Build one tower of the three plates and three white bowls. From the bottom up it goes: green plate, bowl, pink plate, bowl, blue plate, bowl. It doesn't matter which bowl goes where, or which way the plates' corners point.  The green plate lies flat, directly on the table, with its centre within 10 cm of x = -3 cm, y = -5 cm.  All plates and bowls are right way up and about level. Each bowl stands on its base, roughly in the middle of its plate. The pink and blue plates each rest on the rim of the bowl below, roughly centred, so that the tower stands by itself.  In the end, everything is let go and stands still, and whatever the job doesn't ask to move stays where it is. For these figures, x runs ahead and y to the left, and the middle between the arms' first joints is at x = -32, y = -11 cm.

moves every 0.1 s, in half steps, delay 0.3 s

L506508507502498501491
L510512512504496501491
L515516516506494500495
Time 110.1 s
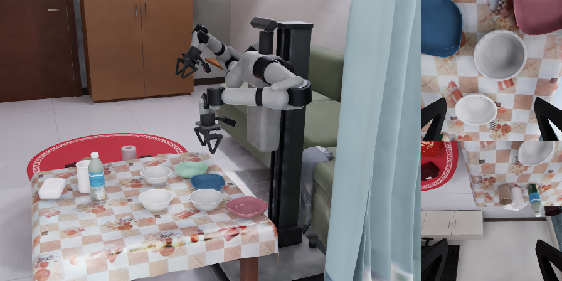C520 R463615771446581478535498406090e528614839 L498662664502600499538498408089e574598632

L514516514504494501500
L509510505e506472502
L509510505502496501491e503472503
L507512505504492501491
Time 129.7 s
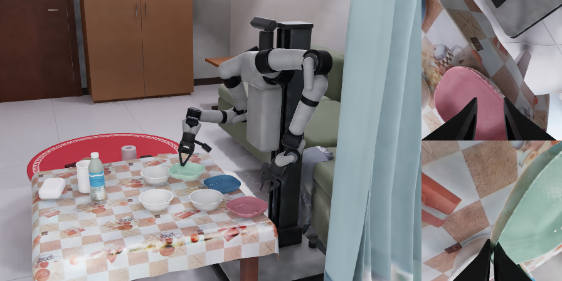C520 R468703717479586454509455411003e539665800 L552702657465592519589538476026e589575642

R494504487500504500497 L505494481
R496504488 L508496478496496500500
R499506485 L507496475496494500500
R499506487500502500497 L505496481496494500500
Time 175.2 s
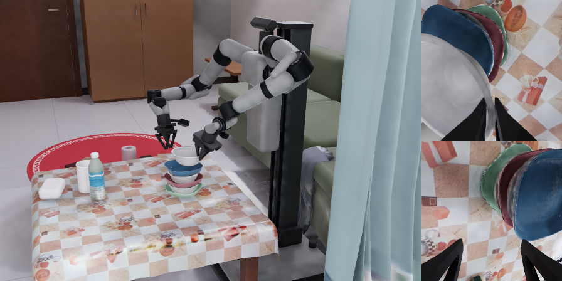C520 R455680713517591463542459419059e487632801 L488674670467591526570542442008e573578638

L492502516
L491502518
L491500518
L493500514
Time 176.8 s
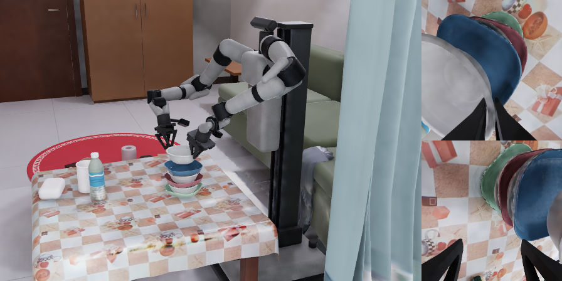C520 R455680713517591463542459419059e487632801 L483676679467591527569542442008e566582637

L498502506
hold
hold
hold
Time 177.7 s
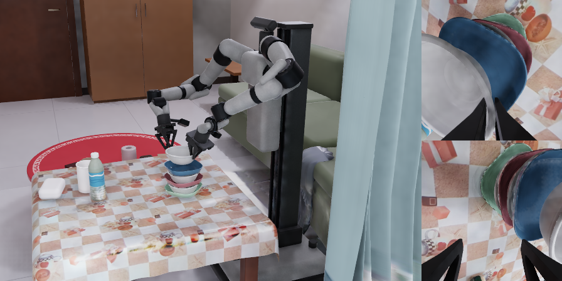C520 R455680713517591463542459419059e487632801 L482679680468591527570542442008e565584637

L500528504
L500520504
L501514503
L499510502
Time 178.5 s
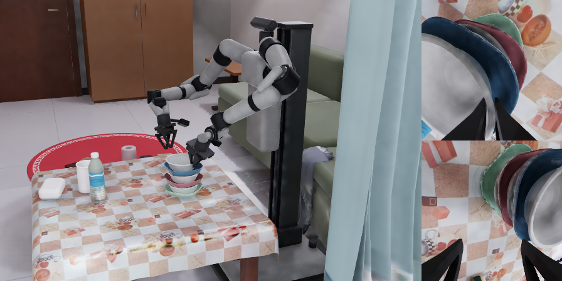C520 R455680713517591463542459419059e487632801 L482686679467590528570543443009e562588637

L508486496
L514470490
L526444482
L531426473
L531432473500500500540
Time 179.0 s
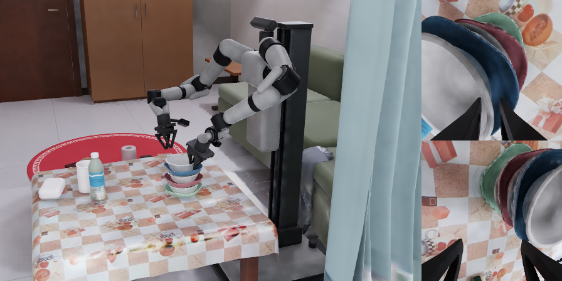C520 R455680713517591463542459419059e487632801 L483685679467590529569544443018e564586637

L529444474498500499540
L522470487499500497528
L512490496499500497508
L510502502
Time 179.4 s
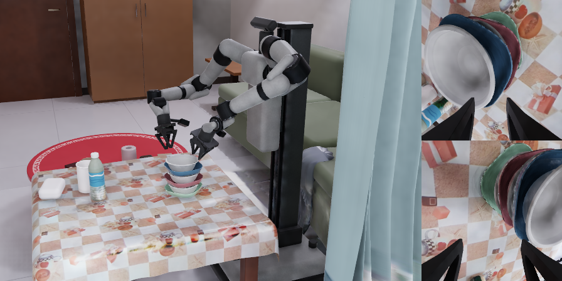C520 R455680713517591463542459419059e487632801 L487672675466589529569545443051e571578638

L509502504
L509502504
L507502503
L507502503
L504502501
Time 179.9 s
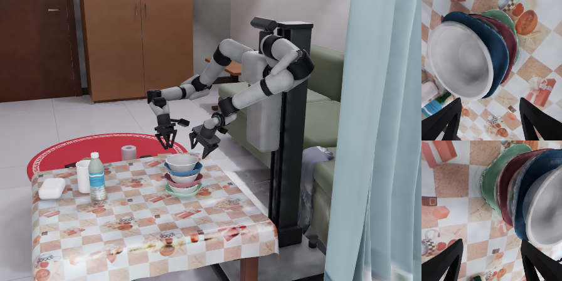C520 R455680713517591463542459419059e487632801 L488670674466590528569544443059e574576639

hold
hold
hold
hold
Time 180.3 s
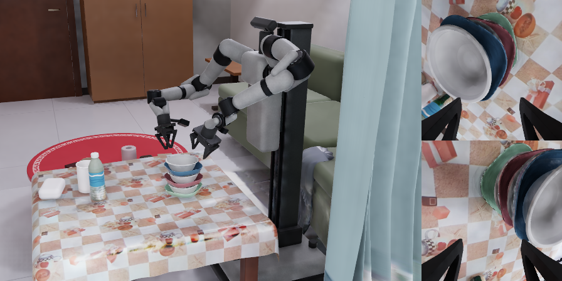C520 R455680713517591463542459419059e487632801 L488670674466590528569544443059e574576639

hold
hold
hold
hold
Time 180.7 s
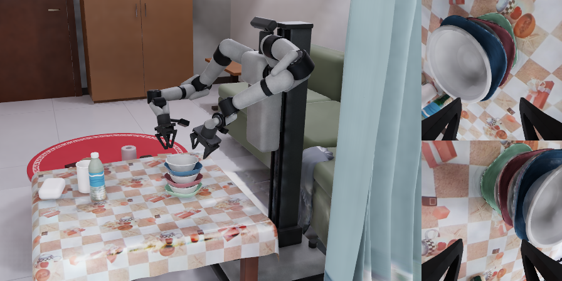C520 R455680713517591463542459419059e487632801 L488670674466590529569544443059e574576639

hold
hold
hold
hold
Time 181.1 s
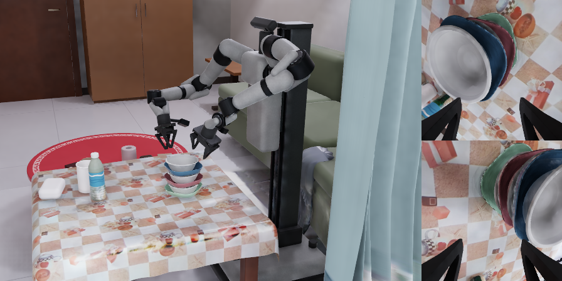C520 R455680713517591463542459419059e487632801 L488670674466590529569544443059e574576639

hold
hold
hold
hold
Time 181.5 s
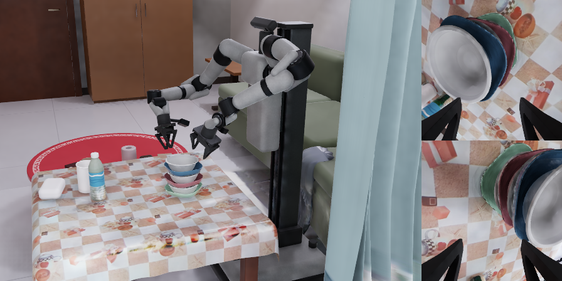C520 R455680713517591463542459419059e487632801 L488670674466590529569544443059e574576639

done
